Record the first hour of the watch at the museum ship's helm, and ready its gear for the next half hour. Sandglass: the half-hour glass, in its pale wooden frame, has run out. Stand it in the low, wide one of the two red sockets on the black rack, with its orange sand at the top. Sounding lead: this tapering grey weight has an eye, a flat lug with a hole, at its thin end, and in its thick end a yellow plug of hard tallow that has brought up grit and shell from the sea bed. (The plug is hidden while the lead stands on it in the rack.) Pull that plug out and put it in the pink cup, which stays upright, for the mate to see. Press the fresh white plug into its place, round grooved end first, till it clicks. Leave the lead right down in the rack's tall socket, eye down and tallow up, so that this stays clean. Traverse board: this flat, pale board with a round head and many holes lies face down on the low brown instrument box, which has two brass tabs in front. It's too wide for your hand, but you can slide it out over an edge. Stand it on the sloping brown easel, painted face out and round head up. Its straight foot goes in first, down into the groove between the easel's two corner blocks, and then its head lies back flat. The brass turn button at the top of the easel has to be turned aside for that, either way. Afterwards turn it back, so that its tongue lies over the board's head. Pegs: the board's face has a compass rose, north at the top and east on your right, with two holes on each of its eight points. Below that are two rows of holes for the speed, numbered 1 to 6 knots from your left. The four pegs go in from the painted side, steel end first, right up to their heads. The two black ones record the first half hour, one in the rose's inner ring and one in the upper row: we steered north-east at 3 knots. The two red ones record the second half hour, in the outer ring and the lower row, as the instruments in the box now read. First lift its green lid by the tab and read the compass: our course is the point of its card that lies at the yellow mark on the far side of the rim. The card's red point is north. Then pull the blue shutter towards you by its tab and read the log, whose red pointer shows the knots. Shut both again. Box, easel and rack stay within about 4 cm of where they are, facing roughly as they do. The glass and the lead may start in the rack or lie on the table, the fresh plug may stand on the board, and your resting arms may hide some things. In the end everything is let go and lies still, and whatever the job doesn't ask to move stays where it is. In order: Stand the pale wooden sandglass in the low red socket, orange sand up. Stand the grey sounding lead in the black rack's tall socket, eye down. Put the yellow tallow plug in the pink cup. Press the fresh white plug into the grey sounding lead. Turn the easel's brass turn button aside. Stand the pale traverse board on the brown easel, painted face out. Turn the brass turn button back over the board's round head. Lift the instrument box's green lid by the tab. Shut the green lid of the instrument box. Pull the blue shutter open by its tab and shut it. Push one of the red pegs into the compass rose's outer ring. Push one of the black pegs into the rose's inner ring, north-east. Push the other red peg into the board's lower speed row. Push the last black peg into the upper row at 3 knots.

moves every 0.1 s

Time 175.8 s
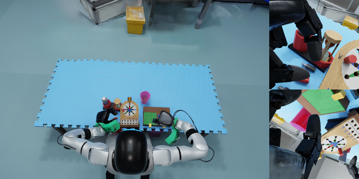C559 R547747335493593536401488511033e582699286 L474755347562575525498534406019e428707299

L482528490479495513500
L482527489480495512500
L484524490482495511500
L488520492485496508500
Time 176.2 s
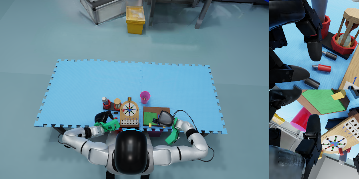C559 R547747335493593536401488511033e582699286 L469763344550586511500513401019e428706300

L491517495489497506500
L494515496493498504500
L496512497495498503500
L496511498496498503500
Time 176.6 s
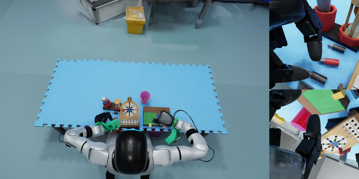C559 R547747335493593537401488511033e582699286 L468767343546589505501506400019e429708302

L496511497496498503500
L496511498496499502500
L496511497496499502500
L496508497496499502500
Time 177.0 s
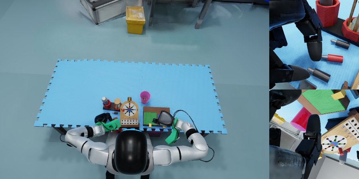C559 R547747335493593537401488511033e582699286 L467770343544590503502502400019e430709302

L498505497
L497503498
L498502499
L499502499
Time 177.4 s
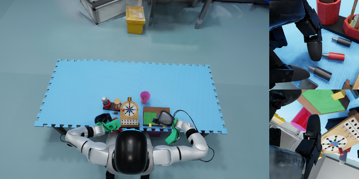C559 R547747335492593537401488511033e582699286 L467770342543590502502501400019e431709302

L498502499
hold
hold
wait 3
L500503500
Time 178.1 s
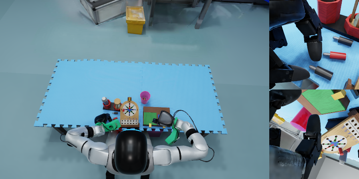C559 R547747335492593537401488511033e582699286 L466771342543590501503500400019e431709302

L500506501
L501506501501499499500
L501505500
L501504500
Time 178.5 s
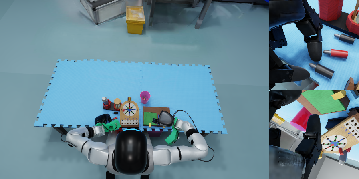C559 R547747335492593537401488511033e582699286 L466773342543590501504500400019e431710302

L501504501
L501504501
L501505501501500500481
L501505500501500500481
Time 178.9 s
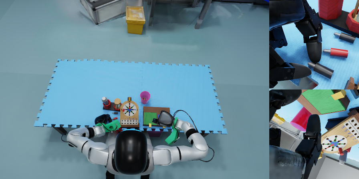C559 R547747335492593537401488511033e582699286 L467774343544590502504500400009e432711302

L501504500501501500488
L500502500
L500502499
L500502498
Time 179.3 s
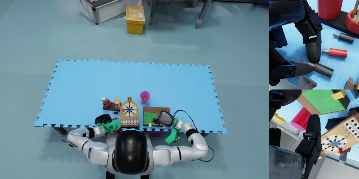C559 R547747335492593537401488511033e582699286 L467774343544590503504502400005e432712302

L500502498
L500502498
L500502498
L500502498
L500502498
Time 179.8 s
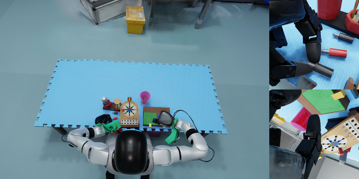C559 R547747335492593537401488511033e582699286 L467774343544590503504502400005e432712302

L500502498
L500502498
L500502498
L500501498
L500501498
L500501498
R487492504501500505500 L500490498
R475484507503501510500 L501479499499501499498
R460475511504502516496 L503469502501504493498
R453470512505502519500 L506462509504507488498
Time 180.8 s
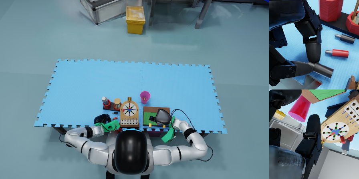C559 R538742337482590540404476512033e582701287 L466770341545589499501498400005e429708301

R449466513505502521494 L511457512506510483498
R450464513505502521495 L516453513507514481498
R450463512505503521494 L521453514507515479498
R451463511504503521495 L524453515507516479498
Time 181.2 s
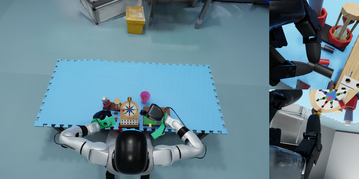C559 R521731342462580546413452512030e579707291 L470758343562578492487501401005e426701299

R451462509504503520500 L525454516508515479498
R452462507504503520500 L523454516508514480498
R456472504503503516500 L523454517508514479498
R460481502502502513500 L524454518508514479498
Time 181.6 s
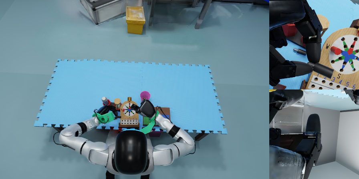C559 R505719345446568550427433513028e573715297 L479746346576563482471509405005e427700300

R475492501502501506500 L517465515507509485498
R481501502502500503500 L515467514507507486498
R484506504 L514469513506507487498
R482507505 L515467514507508486498
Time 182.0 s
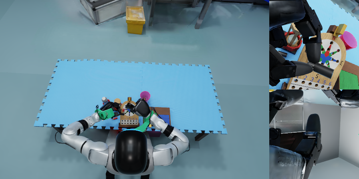C559 R499720346444565551431429514028e568720300 L484740348582551475462515409005e428702303

R488504504 L510473513506504490498
R493501501e492507501 L508474512506503491498
R495499499e495505500 L508475511506503491498
R496497499 L508475511506504491498
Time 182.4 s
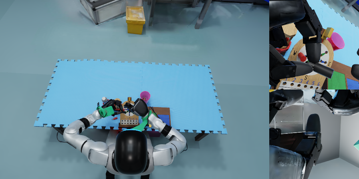C559 R497721347444565551431429515028e565722301 L487736349584545471459520411005e430703305

R497497499 L506476510506503492498
R497497498 L506477510505502492498
R497498498 L506478510505502492498
R498498498 L506478510505502492498
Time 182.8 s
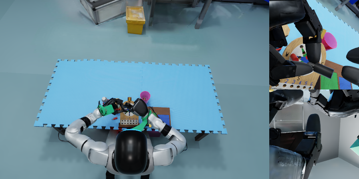C559 R497721347444565552430429513028e565721302 L489734350585540467456522413005e431704306

R498499499 L505478510506502493498
L503480509506500495498
L502482508505500496498
L501483507505499496498
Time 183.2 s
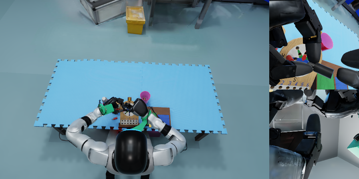C559 R496720347444564552430429512028e565722302 L490732351586539466455524414005e432704307

L500484507505499496498
L500484507505499496498
L500484507505499497498
L500488505503499498498
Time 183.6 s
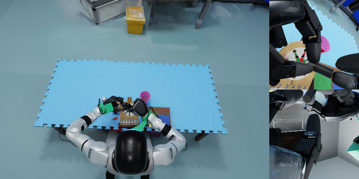C559 R496720347444564552430429512028e565722302 L490730352587538467456527415005e432704307

L500493503
L500496502
L500498501
hold
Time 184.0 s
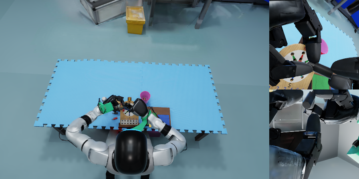C559 R496721347444565552430429513028e565722302 L490728353587537468457529415005e432704307

hold
hold
R499502501498501500500
R498504503497502500500
R497506504495502499500
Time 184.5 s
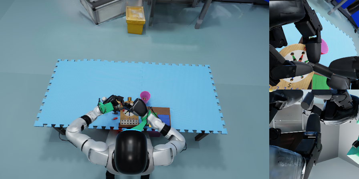C559 R495721347444565551431429514028e564722302 L490728353587537468457529415005e432704307

R499506504496502499500
R499505503496502499500
R499505503496502499500
R499504502497501500500
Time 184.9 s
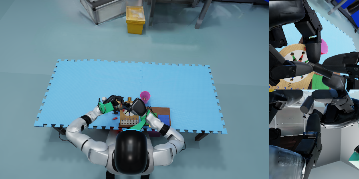C559 R495723348446567550430431517028e563722303 L490728353587537468457529415005e432704307

R500502502
R501501501499500500473
R500500500499500500473
R500500499499500501483
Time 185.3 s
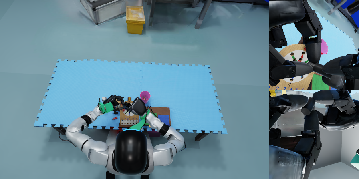C559 R495723349446568550430431518011e563722303 L490728353587537468457529415005e432704307

R500500499499500501492
R500500499499500501492
R500500499499500500492
hold
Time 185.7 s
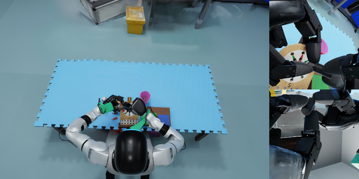C559 R495723349446568550430431519011e563722303 L490728353587537468457529415005e432704307

hold
hold
hold
L500500500500500500522
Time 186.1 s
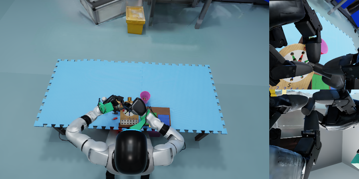C559 R495723349446568549430431519011e563722303 L490728352587537468456529415005e432704307

L500500500500500500522
L500500500500500500516
L500500500500500500511
L500500500500500500508
